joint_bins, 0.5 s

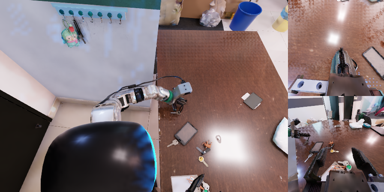R joints -5 -20 -2 -12 23 14 33, 309 -109 111, 79 59 -14, 58 -80 -15, 71. L joints -17 42 7 4 -39 42 -10, 349 253 43, 79 -15 -60, -10 -99 11, 3. Camera 84 -14 711, 9 46 -89, 98 -19 0

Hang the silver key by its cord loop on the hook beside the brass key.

128 128 128 128 128 128 128 255 158 125 116 79 165 107 174 0
